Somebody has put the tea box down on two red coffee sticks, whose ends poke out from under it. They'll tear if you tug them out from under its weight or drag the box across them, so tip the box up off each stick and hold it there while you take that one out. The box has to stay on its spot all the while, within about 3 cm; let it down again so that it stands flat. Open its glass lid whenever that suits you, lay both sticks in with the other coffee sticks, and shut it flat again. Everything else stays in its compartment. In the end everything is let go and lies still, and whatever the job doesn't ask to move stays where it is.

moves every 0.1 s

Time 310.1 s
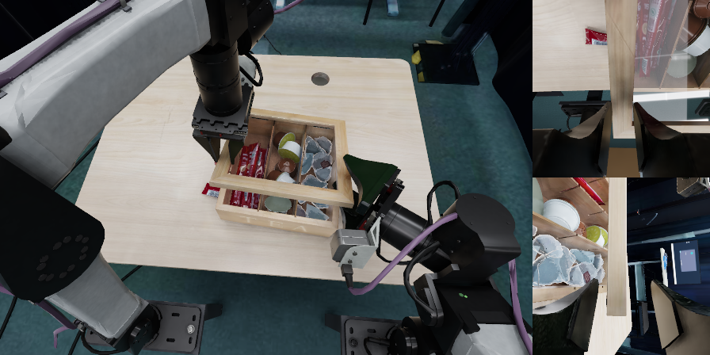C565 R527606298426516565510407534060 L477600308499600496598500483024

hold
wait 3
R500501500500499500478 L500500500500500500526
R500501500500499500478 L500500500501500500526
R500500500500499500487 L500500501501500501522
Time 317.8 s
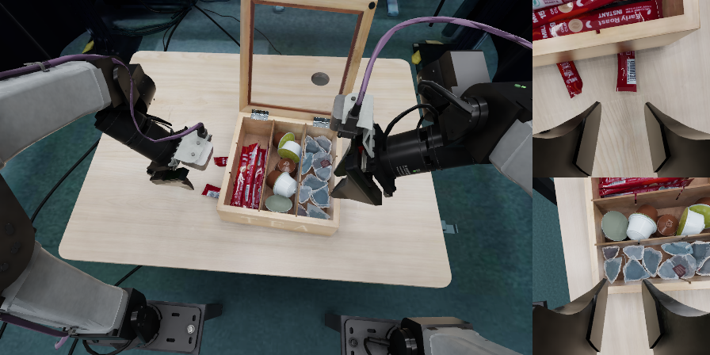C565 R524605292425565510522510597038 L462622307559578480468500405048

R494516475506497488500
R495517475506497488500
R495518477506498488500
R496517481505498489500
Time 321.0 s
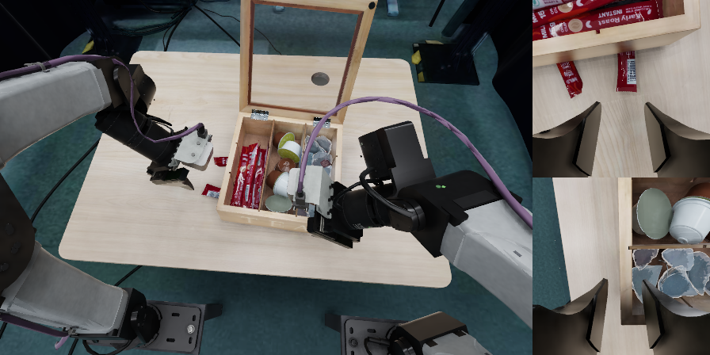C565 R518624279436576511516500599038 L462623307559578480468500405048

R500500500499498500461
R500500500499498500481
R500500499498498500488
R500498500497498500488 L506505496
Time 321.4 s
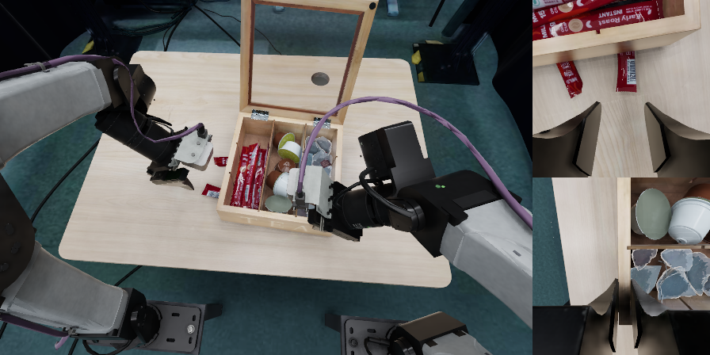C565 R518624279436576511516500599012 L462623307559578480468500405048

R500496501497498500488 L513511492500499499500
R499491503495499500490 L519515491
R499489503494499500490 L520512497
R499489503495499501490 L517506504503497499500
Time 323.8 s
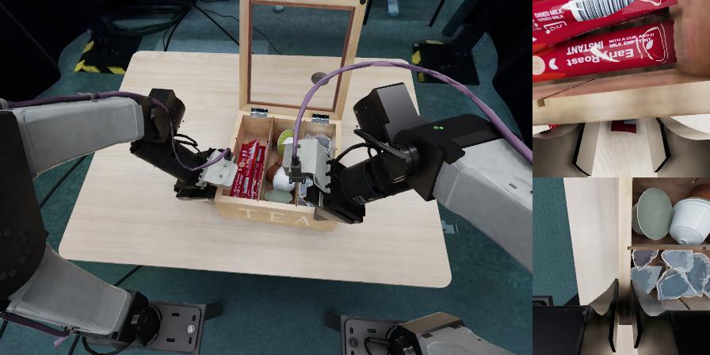C565 R518617282438579499514512598012 L471634304560577481469501405048

R498498499
R498499499
R498499499
R498499499
R498499499
R498499499
R498499499
R498499499
R498499499 L499503500500500500460
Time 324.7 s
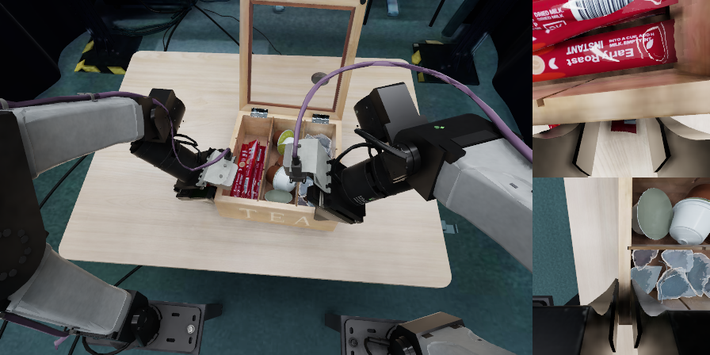C565 R518617282438578499514513598012 L471635303560577480469500405040

R498499499 L499505500500500500460
L499504502501501501469
L499504504502501501482
L493501504502499501482
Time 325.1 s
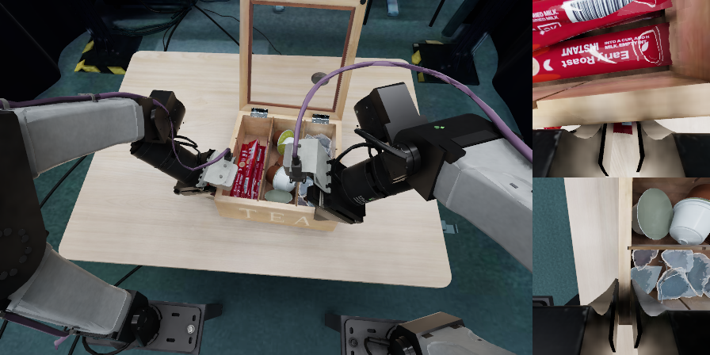C565 R518617282438578499514513598012 L471635303561577479469499405019

L486498503502496501482
L470497501502490501490
L454497499502484502490
L440497496503480504490
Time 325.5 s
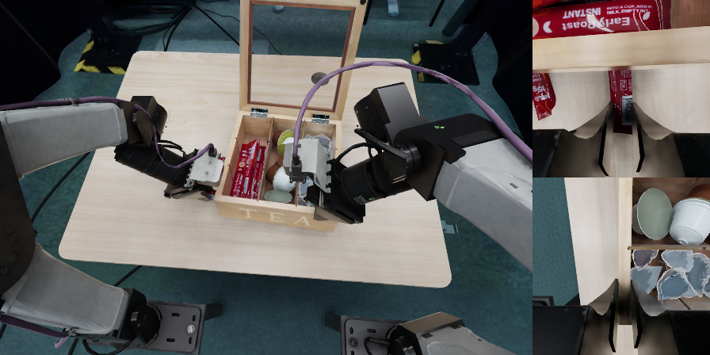C565 R518617282438578499514513598012 L464634302567573486483498402019

L433496495503478506490
L436495494503480507490
L441494494502482507490
L456483493502488507490
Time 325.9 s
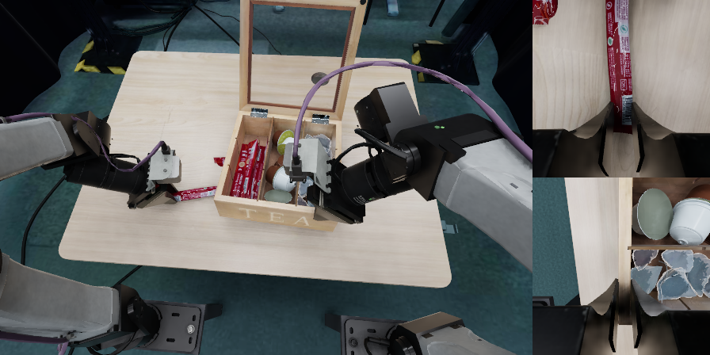C565 R518617282438578499514513598012 L445634302567574505509498400019

L469472492501492506490
L483446493501498506490
L491423496502500504490
L494408498503501504490
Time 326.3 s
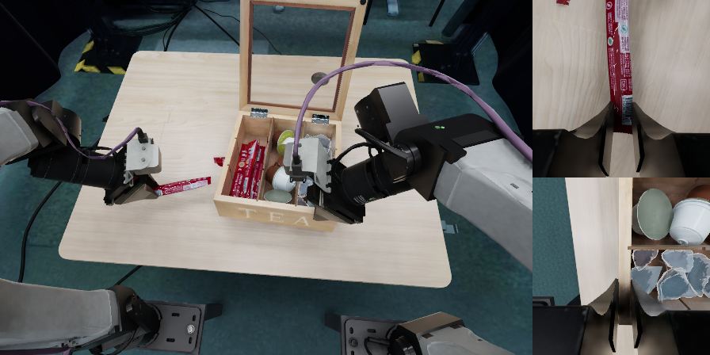C565 R518617282437578499514513598012 L440622303564577509514500401019

L497405491
L501421484
L502436480496501500490
L502458479496501500490
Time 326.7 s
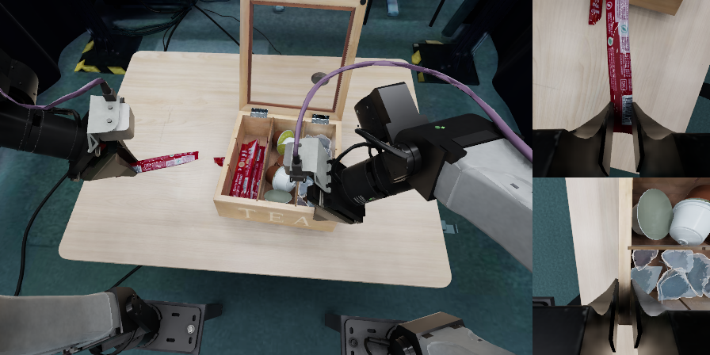C565 R518617282437578499514513598012 L439601304564577510514501401019

L501472482
L500481486
L498483490501501503490
L497483493503501503490
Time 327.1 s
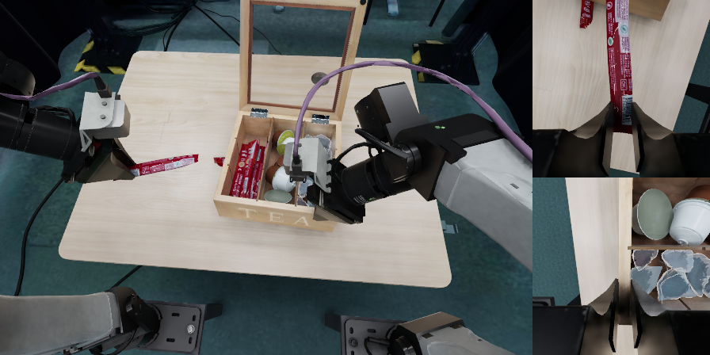C565 R518617282437578499514513598012 L440600302565576506514497401019

L497483494503501503490
L497485495503501503490
L499490496502501502490
L499496497
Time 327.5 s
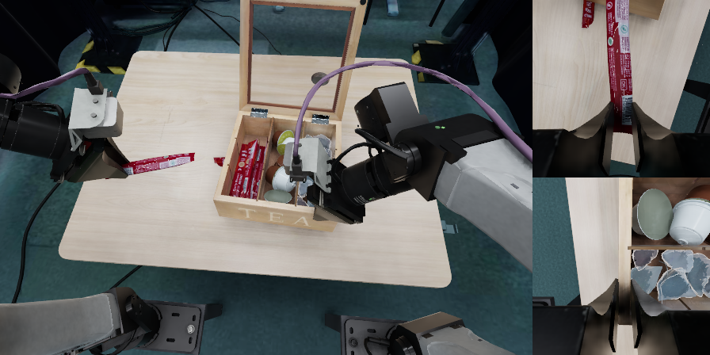C565 R518617282437578499514513598012 L439596300563577508513500401019

hold
hold
hold
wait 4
L512491503500491501490
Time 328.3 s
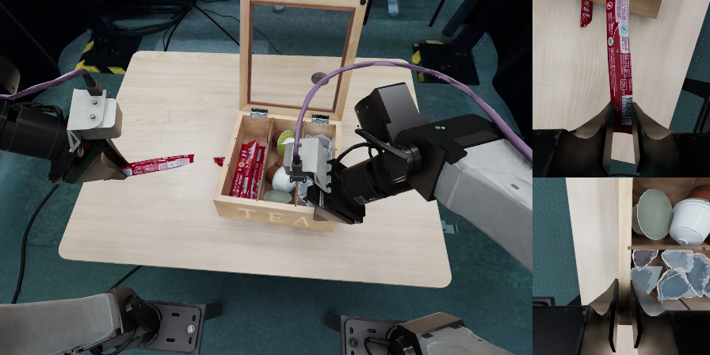C565 R518617282437578499514513598012 L439595300563577508513499401019

L523482504499483501490
L532480506499476502490
L536484508498472501490
L534496510496469500490
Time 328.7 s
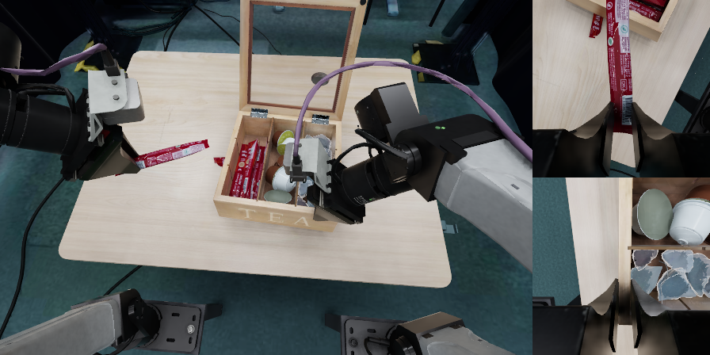C565 R518617282437578499514513598012 L449588300558579519529501404019

L532505512495466499490
L532508515495464499490
L532507519498463500490
L534507522499461500490
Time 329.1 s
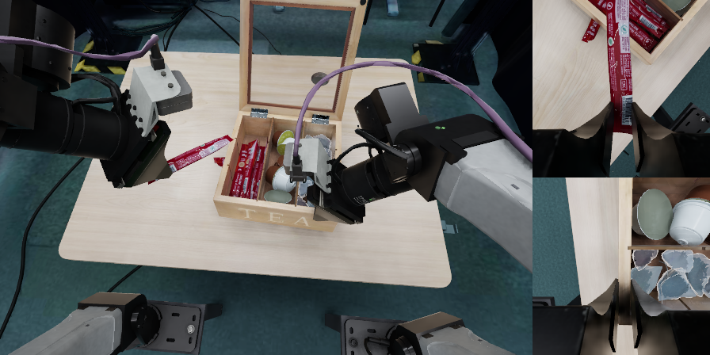C565 R518617282437578499514513598012 L460590299550583526552496415019

L536509523500459500490
L538510525501456500490
L540510526503454499490
L542514527503452499490
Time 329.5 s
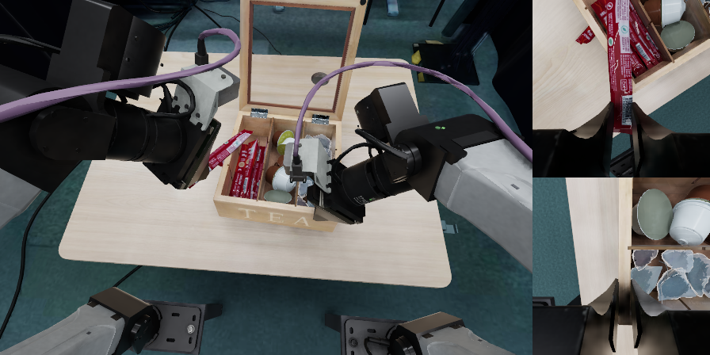C565 R518617282437578499514513598012 L472593299536586536576496435019

L543521528502450499490
L537523527503455499490
L531517527506461498490
L521514527510471496490
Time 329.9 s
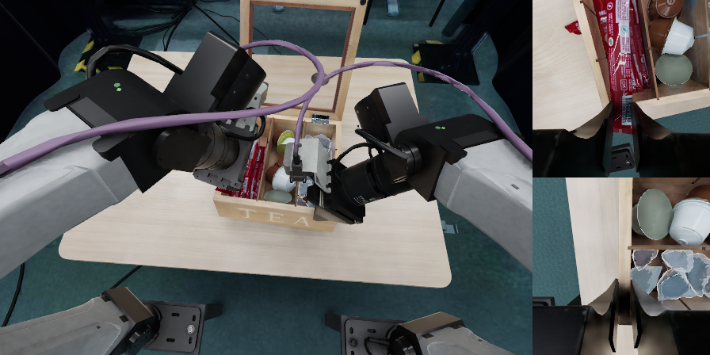C565 R518617282437578499514513598012 L481602301516590540593499464019

L516516526511480494490
L513522524510487494490
L510531518508492496490
L510532517507495497490
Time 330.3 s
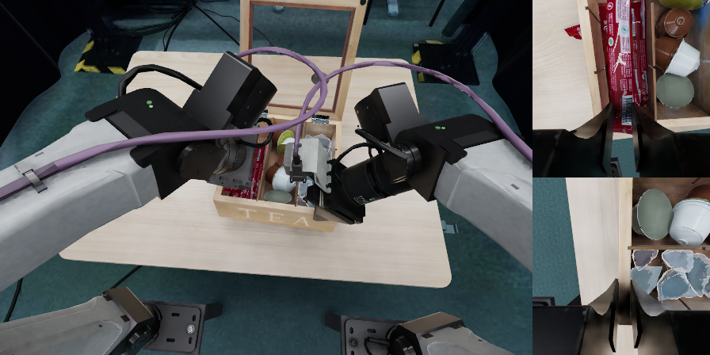C565 R518617282437578499514513598012 L482608303513589544596499474019

L511529517507496496490
L511522517507496496490
L511518516507496496490
L509513514507496497490
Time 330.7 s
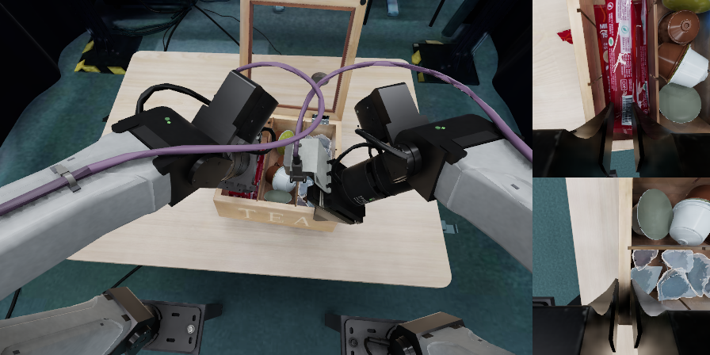C565 R518617282437578499514513598012 L483614304514588546597499474019

L507511512506496497490
L507508511505496498490
L507506511505496498490
L506506510505497498490
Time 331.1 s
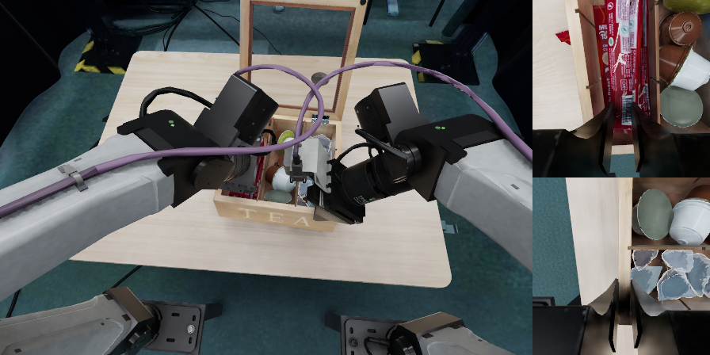C565 R518617282437578499514513598012 L483615305513588546597499475019

L507505510505497498490
L506505509505497498490
L506503507504498498490
L505501505503499498490
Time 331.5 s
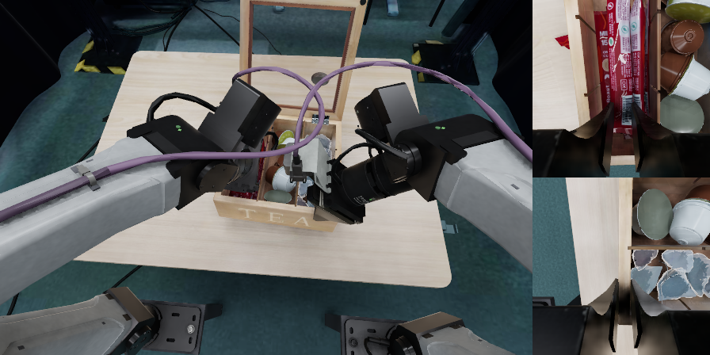C565 R518617282437578499514513598012 L483616306512586549597499477019

L504498504502500498490
L503498503
hold
hold
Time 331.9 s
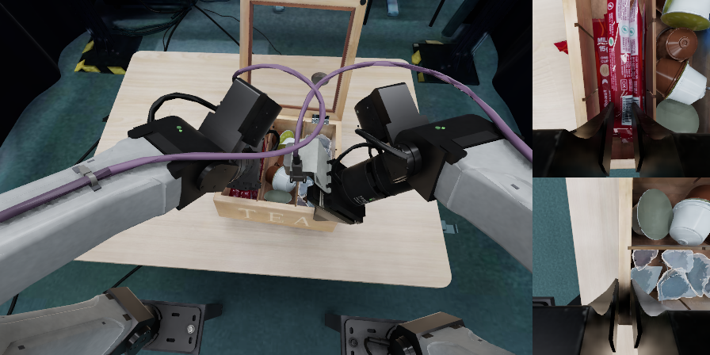C565 R518617282437578499514513598012 L484616307514585551597498478019

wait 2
L500500499500500500514
L500500499500500500513
L500500499500500500511
hold
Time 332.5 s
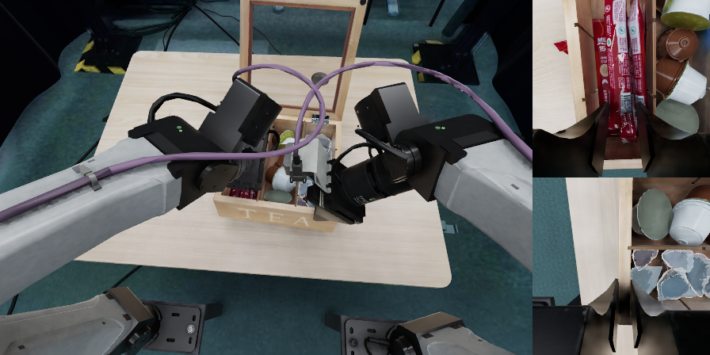C565 R518617282437578499514513598012 L484616307514585551597498478031

hold
hold
L499480498
L498461497
L494452500501507499500
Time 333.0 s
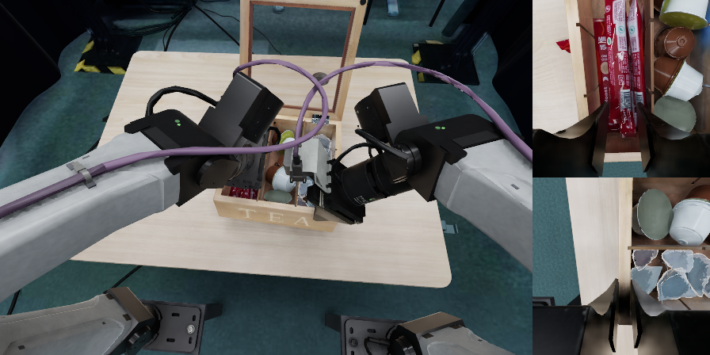C565 R518617282437578499514513598012 L485612308514585551597498477031

L491451503502513498500
L483466502502523498500
L479478504502531498500
L481485506503538497500
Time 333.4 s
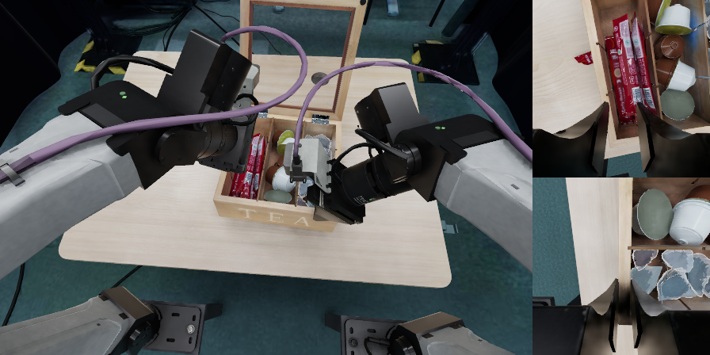C565 R518617282437578499514513598012 L480603311523583550593497463031

L485488506505543497500
L488491506506546496500
L491491506507548494500
L492491507507548493500
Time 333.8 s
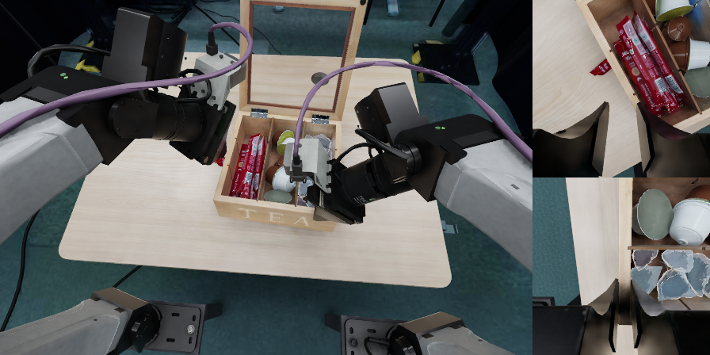C565 R518617282437578499514513598012 L473602316541581541574496433031

L493491506507549493500
L494490507506549493500
L494488505507549492500
L494491503506547491500
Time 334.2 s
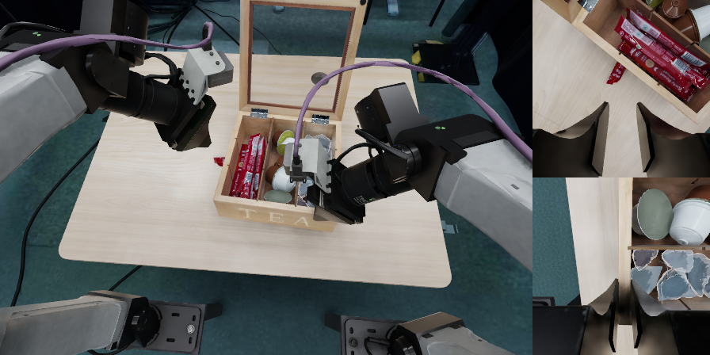C565 R518617282437578499514513598012 L468602322557579524542498409031

L494495499505544491500
L495504497504540490500
L496510496503535490500
L498529495501525491500
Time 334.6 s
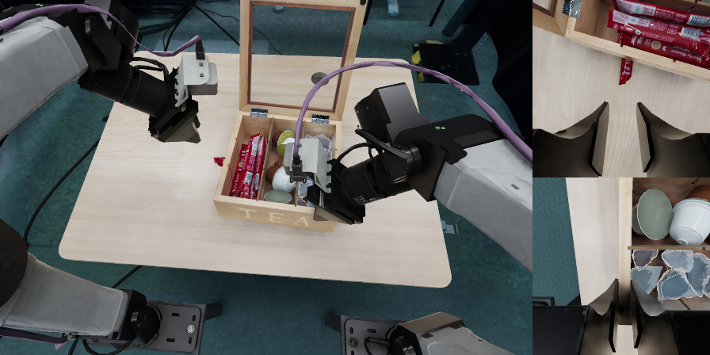C565 R518617282437578499514513598012 L464607325564577506509500400031

L500543496501517491500
L502544496500510492500
L502541499501506492500
L503522503502503493500
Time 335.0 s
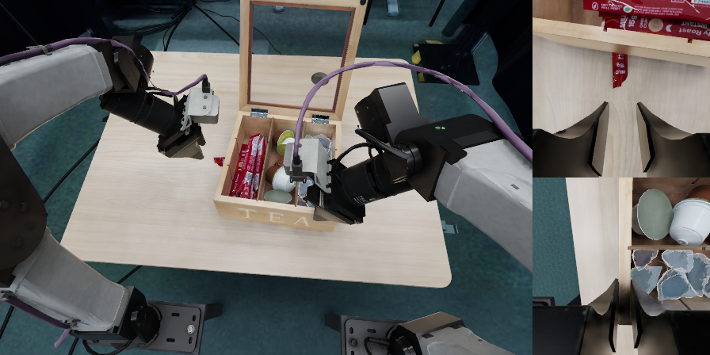C565 R518617282437578499514513598012 L464622324565576498498498400031

L504506503503502493500
L504498502502501493500
L504497498500501493500
L504497496499501493500
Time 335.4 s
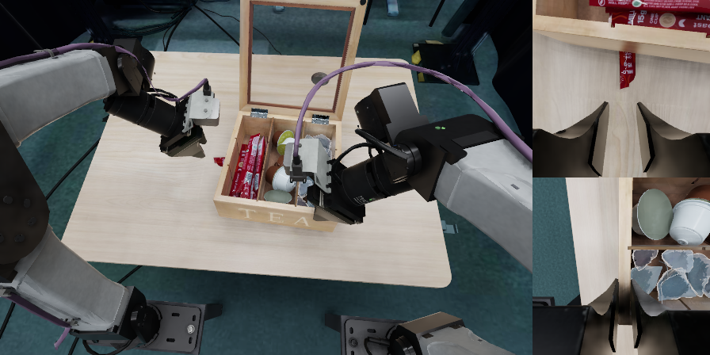C565 R518617282437578499514513598012 L463623326565576500497502400031

L504497495498501493500
L504498494498501494500
L504499493497501495500
L503500493496500497500
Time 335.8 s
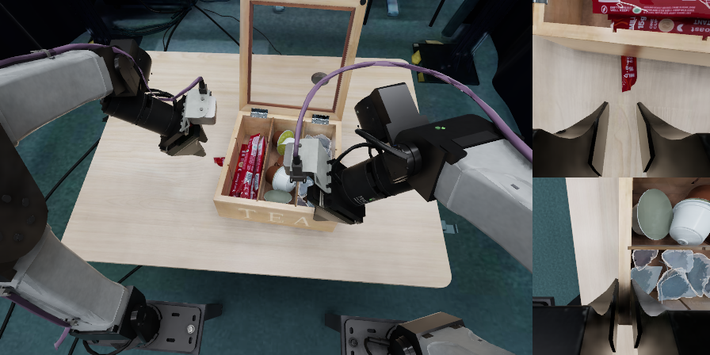C565 R518617282437578499514513598012 L464622326569573501497504400031

L502501493496500498500
L500501494497500500500
L500501496
L499501498
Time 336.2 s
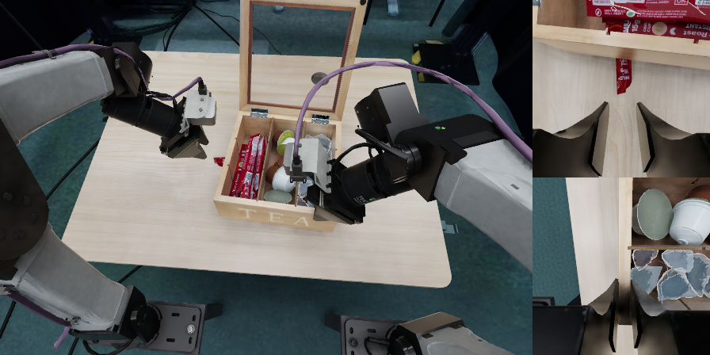C565 R518617282437578499514513598012 L465622324570571498497501400031

hold
hold
hold
hold
R501497502498501501490 L508507501500503501516
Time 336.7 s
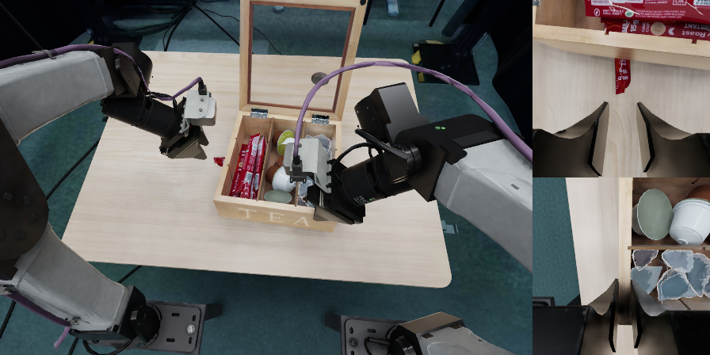C565 R518617282437578499514513598012 L465622324570571498497501400034

R500493504496501501490 L517513502499507501516
R500490504495500501490 L522518503499506501510
R500487505494500501490 L525517504502505500500
R500488504494500501490 L520509508505502500500
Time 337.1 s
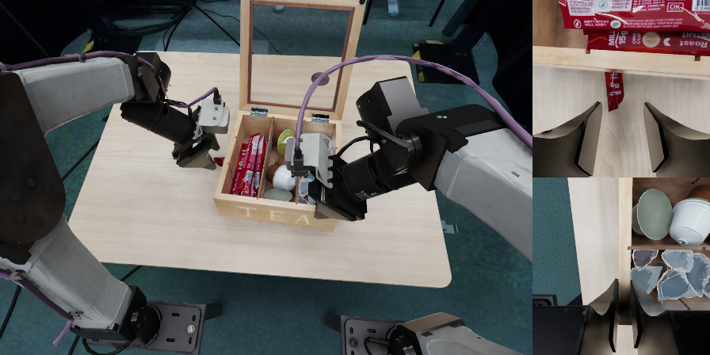C565 R518615283437577496514516598012 L470628322570571490490496401046

R499491503496500501490 L515509510505500500500
R499493502497500501490 L512509511504499500500
R499494502 L511509510504499500500
R499494502 L509510508503499500500
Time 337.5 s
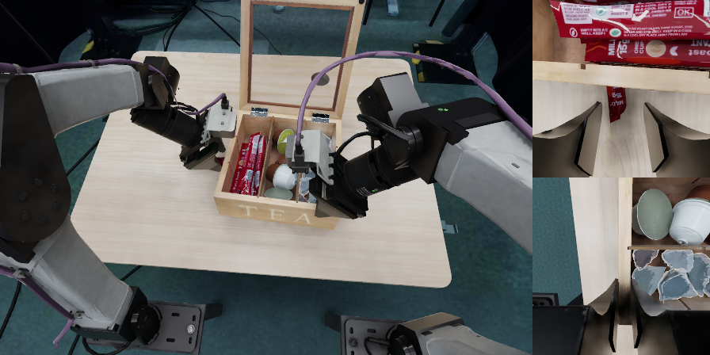C565 R518615283437577495513517598012 L472631322570571491490497401046

R498494502 L507510508503499500500
R498495501 L506509509503499500500
R499497500 L505509509503499500500
R499498500 L506509508503499500500
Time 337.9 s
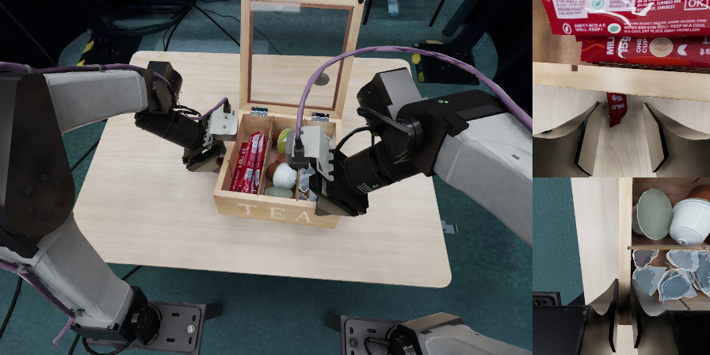C565 R518614283437577494514519597012 L473633323570571491491497400046

L505507508503499500500
L505504507503500500500
L505502507503500500500
L505502507
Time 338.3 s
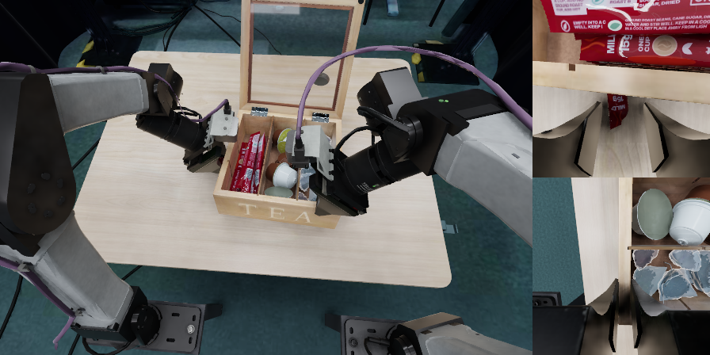C565 R518614283437577494514519597012 L473634323570571492491498400046

L505502507
L505502507
L505502506
L503502504
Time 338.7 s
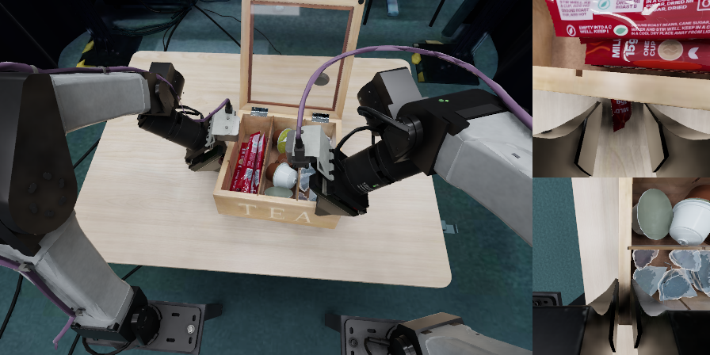C565 R518613283437577494514519597012 L474634324570571493491499400046

L502502503
L501502502
L500502501
hold
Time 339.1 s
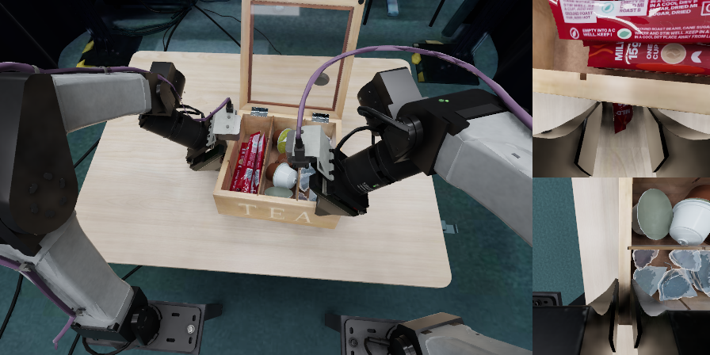C565 R518613283436577494514519597012 L474634324570571493492499400046

hold
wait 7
L500504500501500501460
L500505501501500501460
L498505500501500502472
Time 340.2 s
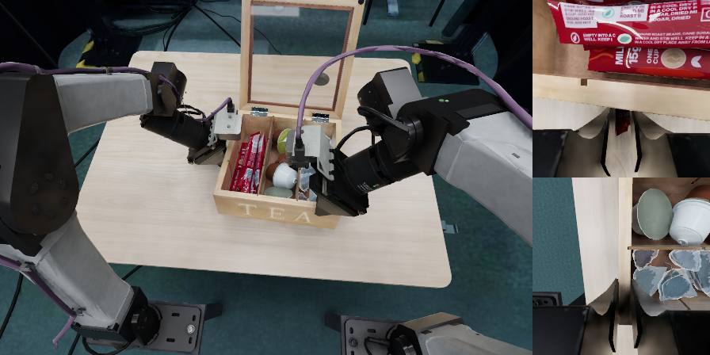C565 R518613283436577494514519597012 L475634324571570493492499400016

L497504500501500502485
L490501500501499502485
L484498499501498502485
L470498496501495502490
L457497494501493502490
L454497494501493503490
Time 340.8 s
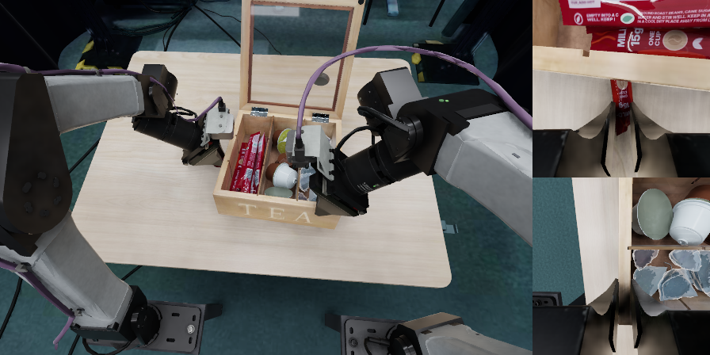C565 R518613283436577494514519597012 L470634325573569497496499400016

L450497492501492505490
L450497487500493505490
L448497484499493505490
L445496482498492505490
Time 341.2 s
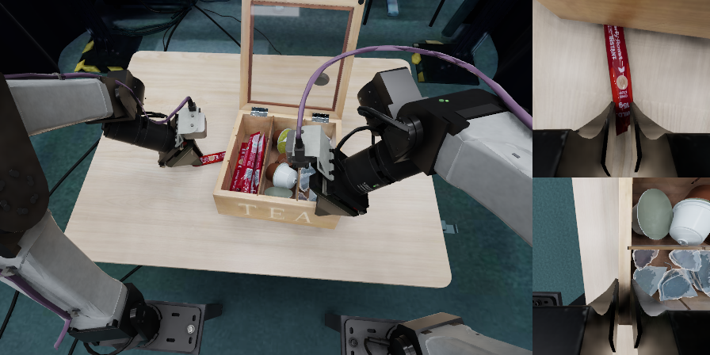C565 R518613283436577494514519597012 L459634325573569504505501400016

L446494481498493505490
L457494480498495504490
L466486481498497504490
L475478482498498504490
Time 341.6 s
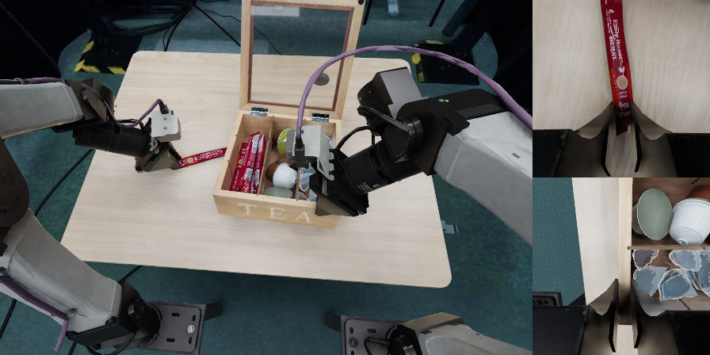C565 R518613283436577494514519597012 L445634323571570510513501401016

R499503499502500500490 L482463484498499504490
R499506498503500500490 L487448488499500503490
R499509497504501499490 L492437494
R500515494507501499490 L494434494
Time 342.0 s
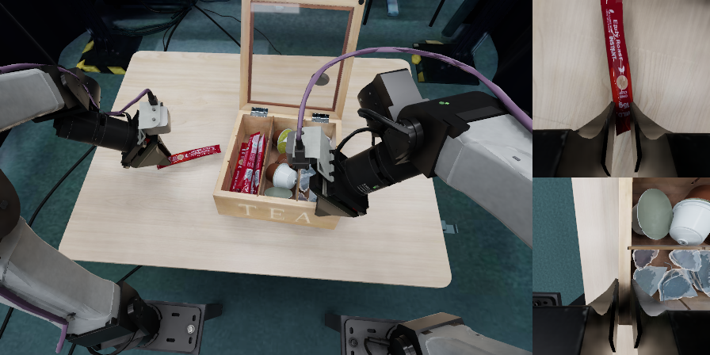C565 R518614283436577495514518597012 L442625323569572509513500401016

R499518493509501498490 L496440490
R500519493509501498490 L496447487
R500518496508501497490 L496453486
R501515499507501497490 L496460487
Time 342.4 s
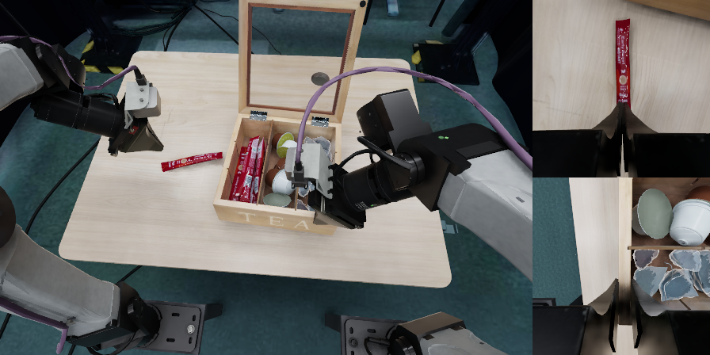C565 R518617280436577500514512598012 L442616323569572508513499401000

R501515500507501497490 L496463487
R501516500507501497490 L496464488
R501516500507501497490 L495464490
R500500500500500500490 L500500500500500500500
